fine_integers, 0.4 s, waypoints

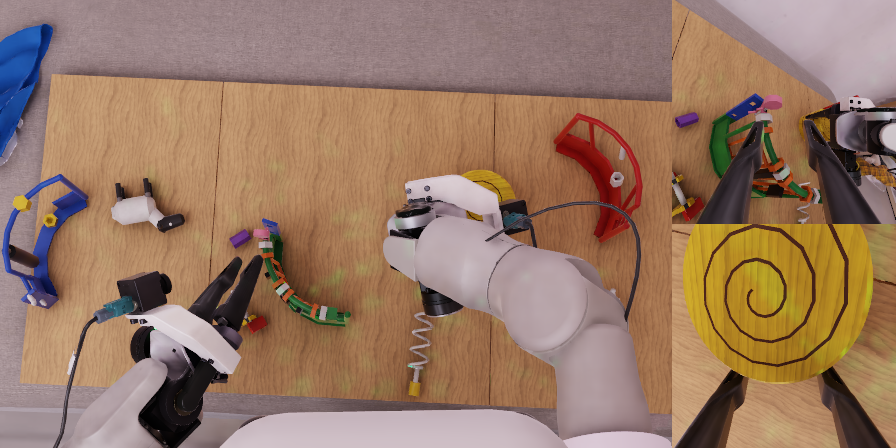R 325 -97 51, 33 -27 -90, -94 -18 -30, 42. L 260 113 166, 83 -44 -34, -8 -70 71, 28. Camera 141 26 1058, 18 0 -98, -3 -100 0
32494,-9717,5072,-22934,20045,-6820,4185,26037,11315,16561,20751,3899,11531,2791

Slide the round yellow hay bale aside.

32361,-10955,4803,-22649,20510,-6812,4210,26029,11306,16568,20751,3895,11529,2830
